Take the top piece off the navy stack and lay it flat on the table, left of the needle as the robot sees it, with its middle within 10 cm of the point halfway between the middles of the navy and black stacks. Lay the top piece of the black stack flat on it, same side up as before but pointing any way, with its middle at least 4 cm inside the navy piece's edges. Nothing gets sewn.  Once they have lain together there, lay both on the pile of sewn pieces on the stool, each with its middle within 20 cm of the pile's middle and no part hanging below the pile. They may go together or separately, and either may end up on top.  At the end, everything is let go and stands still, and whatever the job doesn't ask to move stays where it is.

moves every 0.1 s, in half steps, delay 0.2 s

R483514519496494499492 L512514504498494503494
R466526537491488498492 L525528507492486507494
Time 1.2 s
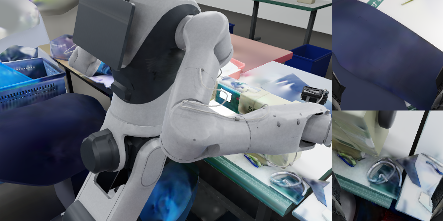C530 R612633448541557571587499451121e511586383 L490629637577559525530501404121e416615552

R457530550491486498488 L538532504490486507490e507502508
R457528550492486497492e500490497 L538530504491486505493e504500511
R457528553492486497488e505488494 L532532504491488508490
R454534550488484499492 L535532504492486507493
R455532551491484498488 L535532507492486507490
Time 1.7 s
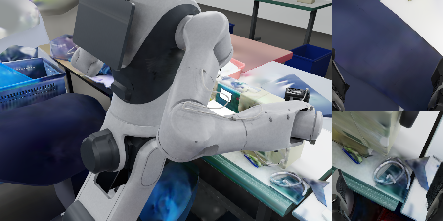C530 R604639457535562570591493460106e510587383 L496636640570565530541497409109e418616554

R455530551492484497491 L538534504490486507493
R457528553492486497487 L536532505490486507490
R457528553492486497491 L536532505492486507493
R457528553491484495488 L535532507492486507490e521504519
R457528553491484495492 L535534504490486507493e521502521
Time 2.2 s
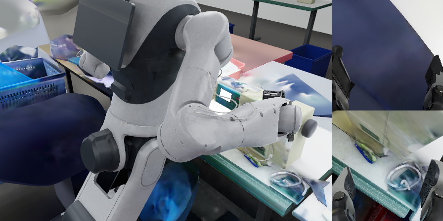C530 R594648469528567568595488472088e512587383 L504644642560572534554493416095e426619556

R457528555492486497488 L534534506491486508489
R457528555492486497491 L536532505491486508492
R457528555494484495487 L538532504491486505490
R460528555492484494491 L536532505491486505493
R460528555491486495488 L534534506490486507490e532500524
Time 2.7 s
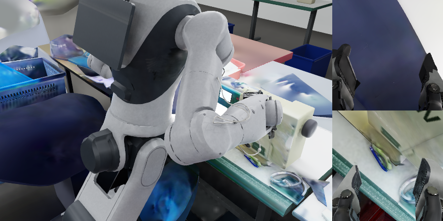C530 R583656481523572565597482485070e517591384 L512653644550579535566491426080e433621561

R460526558494486495492 L536532505491484508493e531496529
R460526558495486494488 L534532508493486510490
R463530555492486494491 L536532505491488508493
R465530556494486495487e535540527 L535532507490486507490
R466528557495486494491 L536532505491484505493
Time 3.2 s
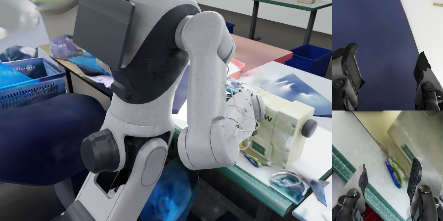C530 R574664494520576562597476499052e524599388 L519662646539585535577491437066e443621566

R467528556492486494489 L536532505492484507490
R468528558492486494493 L536532505491486508493
R468526561495486494491 L538530506490486507490e548486527
R468528561495488494494 L536530505490484507493e548484527
R470528562495488494495 L535532507491486508489
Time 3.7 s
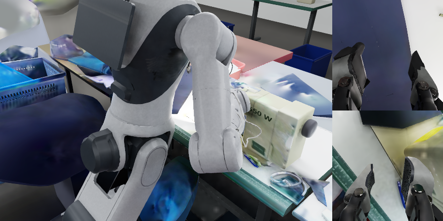C530 R565672507517580558595470513035e530610397 L527670647528590533586492449052e455620570

R468526564495486494500 L535532507492486507492
R482514539498492496500 L525516504495492504500
R486512535500494497500 L520514503495492504493
R488518536496492495500 L519518505494490505494
R482518539497492498500 L523520503495492504500
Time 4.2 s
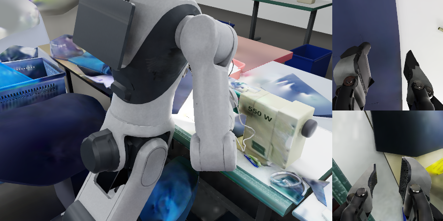C530 R559678519516581556591466523029e531619408 L534677649519594529592494460039e466616574

R490508525 L516508502
R493506520498496499500 L512508501498496503493
R493508520498496496500 L512510501498494503493
R491508521 L514508501498496503500
R492508517498498499500 L512506501496496502500
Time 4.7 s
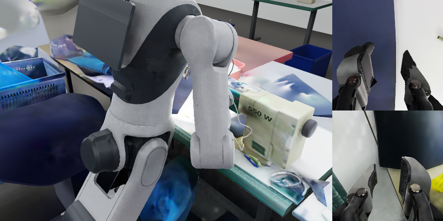C530 R556681526515582555589464528029e531623414 L537681650515595527594495466031e473613576

R495506514 L509504502
R496504512498496499500 L507504500
R495504509 L507506500499498502500
R497504510 L507504500
R495506509498498499500 L509502502499496502500
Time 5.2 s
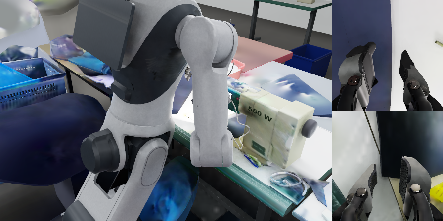C530 R555683529515583554588464531029e531624418 L539683650512596526595496469028e476611578

R497504508 L504502501
R499502504 L506500499
hold
hold
hold
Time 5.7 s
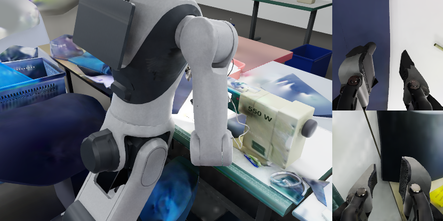C530 R554683531515583554587463532029e532625419 L540684650511596525596497471028e479609579

hold
R500512503 L500514500
R502520504 L499524502
R505522504 L498526499
R505518504 L501520498
R502514501 L501516498
R499510502 L500512497
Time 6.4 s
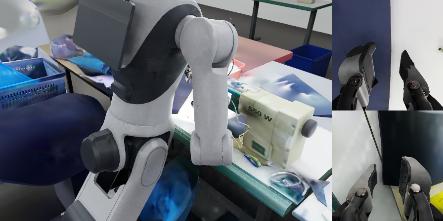C530 R555687531515583554587463532029e532625420 L540688651511596526596497471028e480608579

R499510502 L501510498
R500508503 L501510498
R502508501 L501510498
R502508501 L501510498
R500506500 L501508498
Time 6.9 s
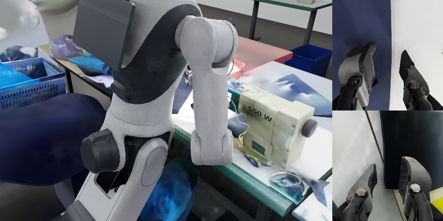C530 R555690532515583554587463532029e532626421 L540691650511596526596497471028e481608579

R500502500500500500471 L501504498498500499472
R500500500500500500471 L503500500500500497472
R500500500501500498483 L502498501501500498484
R500500500501500498493 L500500500500500500493
R500500500500500500493 L498502499500500500493
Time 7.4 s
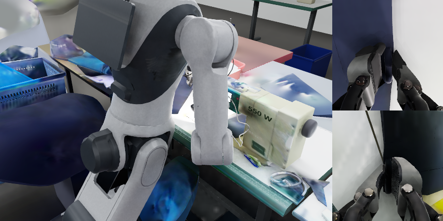C530 R555691532515583554587463532008e532626421 L540692650511596525596496471008e481607579

R500502500500500500493 L500500500500500500493
hold
hold
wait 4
R496498492496486505493
R492496484495472509493
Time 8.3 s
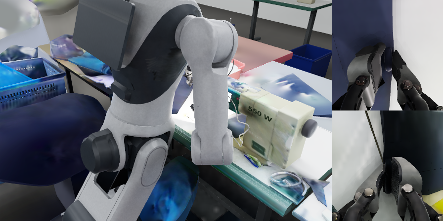C530 R555691532515583554587463532008e533625421 L540692650511596525596496471008e481607579

R504492488498482503493
R507496488499484502493
R497498488498478506493
R503498487496480505493
R506498492497490500493
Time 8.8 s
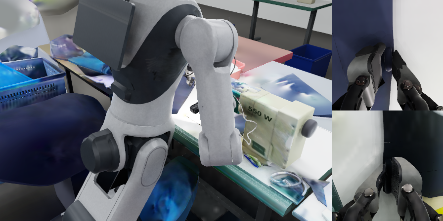C530 R552690529500585553582469549008e538624419 L540692650512596525596496471008e481607579

R502500494497490500493
R496502492498484503493
R499502492498484503493e545488497
R501502488498484503493e550484498
R505502491497488500493
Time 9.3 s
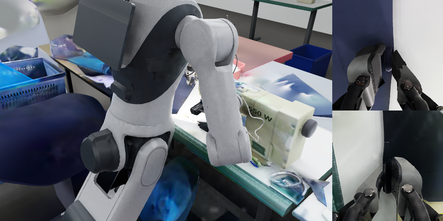C530 R551690527491586551575472560008e544623418 L540692650512596525596496471008e481607579

R504502495497496500521
R498500499499498502521
R500500500500500500517e510496500
hold
hold
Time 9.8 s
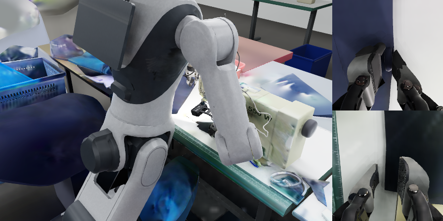C530 R552691526487586549572474565026e550621418 L540692650512596525596496471008e481607579

hold
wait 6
R497466490
R495434481
R497452488
R499486494e512490491
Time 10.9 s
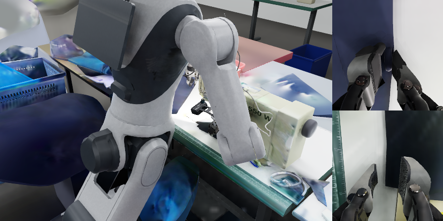C530 R551686524487586549572475565028e551620417 L540692650512596525596496471008e481607579

Re512494497
hold
hold
hold
hold
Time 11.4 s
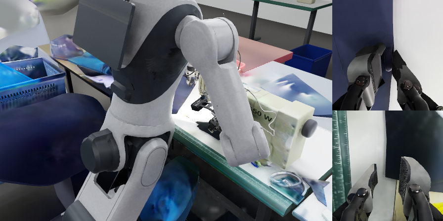C530 R551683523487586549572474565028e552618414 L540692650512596525596496471008e480608579

L497486478498506496493
L495470454496510489493
L490468444495510486493
L487470445495510486493
L488472443495512486493
L488474440495512486493
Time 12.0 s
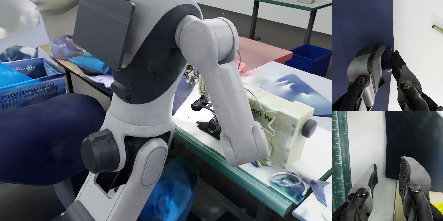C530 R551683523487586549572474565028e552618414 L540686641520596521593488465008e472615572

L489480439495512486493
L490482437494512485493
L491488433491514485493
L492492431491516485493
L495496431491516485493e450510474
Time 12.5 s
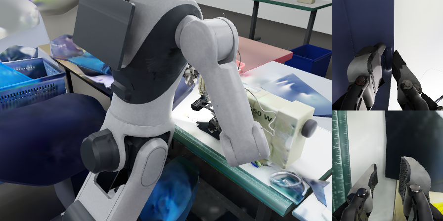C530 R551683523487586549572474565028e552618414 L538680626534593513586474456008e460622563

L495500431491516485493e449508478
L496504434491518485493
L500506432489518484493
L504508432488520486493
L507510432488522486493e474500495
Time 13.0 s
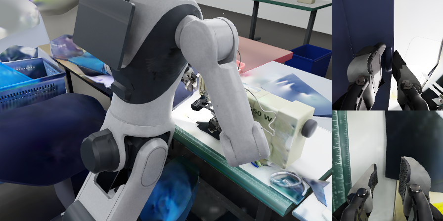C530 R551683523487586549572474565028e552618414 L539679609548588499573459446008e450624556

L513512434485524486493e480498507
L513518437486526489493
L519520446487526490493
L522520459489522491493
L519518469490518493493
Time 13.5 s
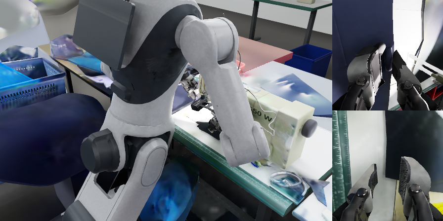C530 R551683523487586549572474565028e552618414 L542681592557579478554444438008e447624555

L512510481495510496493e499494524
L510508487496506499493e498494526
L507512488497510498493
L510512487495510496493
L507510490497506498493
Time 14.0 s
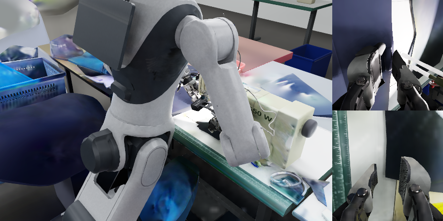C530 R551683523487586549572474565028e552618414 L546685586557575466544437436008e449623560

L507506490497506498493
L509506489497506498493e501494518
L507506490e500494520
L502508494499506502493
L503506492497506500493
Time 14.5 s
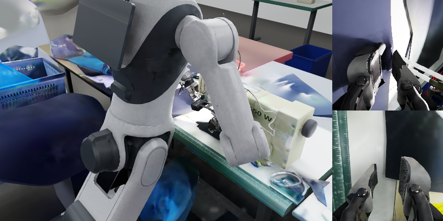C530 R551683523487586549572474565028e552618414 L548687583557572460539434435008e451623562

L504502498498502499521
L501500498498500499521
L501500498500500500516
hold
hold
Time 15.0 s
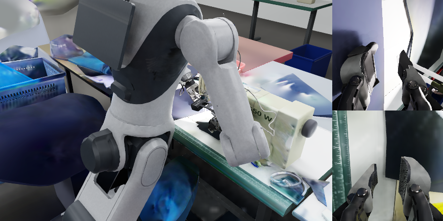C530 R551683523487586549572474565028e552618414 L549688582556572458537434435026e452622564

hold
hold
hold
hold
hold
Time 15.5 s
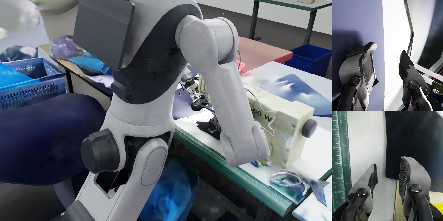C530 R551683523487586549572474565028e552618414 L549688582555572458537434435027e453622565

hold
L512492527502496501500
L524484551503492502500
L542484557505496504500
L552492547504500508500
L563494536504500508500
L567494531504498508500
L570494524507496508500
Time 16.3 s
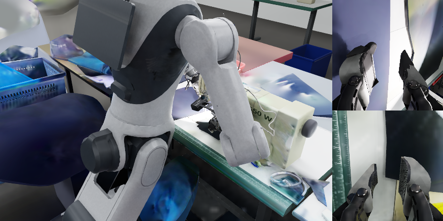C530 R551683523487586549572474565028e552618414 L558686592554575462542437434027e462619570

L573492521508494506500
L544494509505498504500
L536496502506494505500
L538500499508490506500
L546494493508492503500
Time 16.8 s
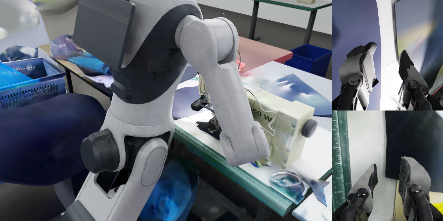C530 R551683523487586549572474565028e552618414 L572684597551580469548443433027e478612574

L525498497505496504500
L518500496503494502500
L518500496506492502500
L520498490506494502500
L516500492504496501500
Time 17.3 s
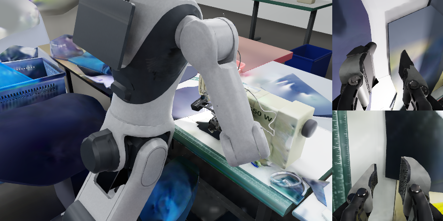C530 R551683523487586549572474565028e552618414 L580684597550583477555449434027e483610573

L512502494504496501500
L510500497
L511500496502498501500
L510500497503496502500
L511500496
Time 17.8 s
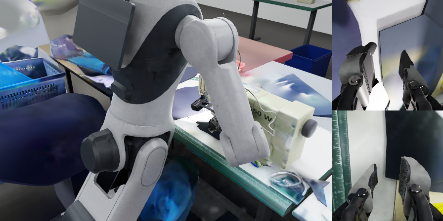C530 R551683523487586549572474565028e552618414 L584683595550585482557452434027e485611570

L507500498
hold
hold
hold
hold
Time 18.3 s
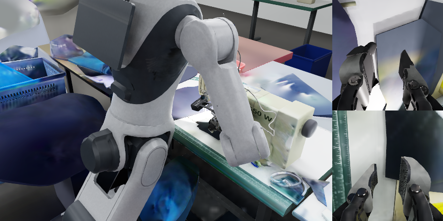C530 R551683523487586549572474565028e552618414 L586683595550585484559453434027e487610570

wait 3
L500512500
L500520500502498501500
L498522496
L500518497
L500510497
L501508498
L502510497
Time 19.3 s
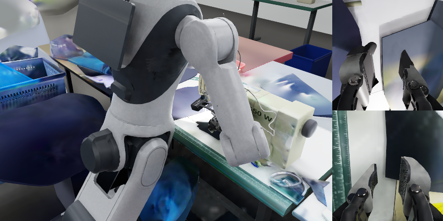C530 R551683523487586549572474565028e552618414 L586687595549586485560454434027e488609570

L500512497
L500510497
L501510498
L501506498
L501502498498500499473
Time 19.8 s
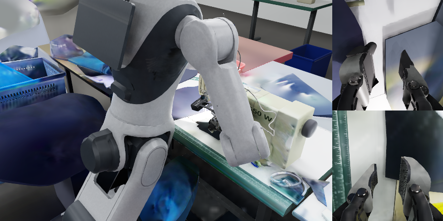C530 R551683523487586549572474565028e552618414 L586690595549586485560454434027e489609570

L501500498498500499473
L501500498500500500484
hold
hold
hold
